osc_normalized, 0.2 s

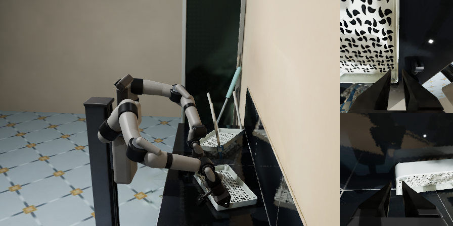R 557 -272 40, 38 28 -88, -40 91 11, 25. L 410 -30 44, -4 10 -99, -92 -40 0, 25. Base. Camera 501 -1551 925, -14 93 -34, 99 15 0

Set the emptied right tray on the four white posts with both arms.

[0.008, 0.011, -0.026, 0.000, 0.000, 0.000, 0.45, 0.000, 0.008, -0.049, -0.005, 0.004, 0.007, 0.45, 0.000, 0.000, 0.000]
